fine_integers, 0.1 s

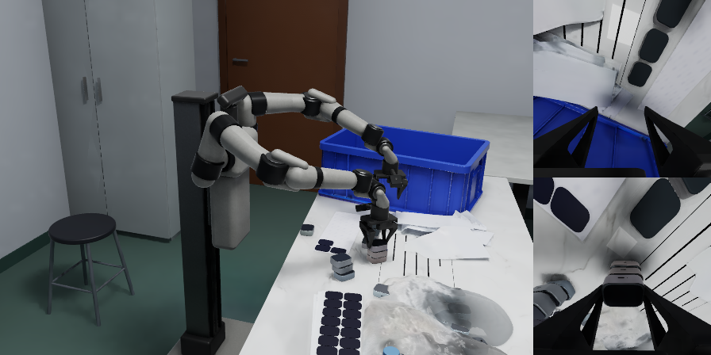R 558 -58 63, -1 -1 -100, 74 68 -1, 57. L 552 214 121, 0 0 -100, -94 -35 0, 71. Base. Camera 746 -1684 871, -31 89 -34, 95 33 0
55754,-5765,6336,-12589,-28736,136,5731,55233,21411,12089,-25815,17848,7,7145,0,0,0

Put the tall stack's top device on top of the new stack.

55889,-5725,6303,-12622,-28755,114,1612,55232,21416,12082,-25812,17847,8,7221,0,0,-5
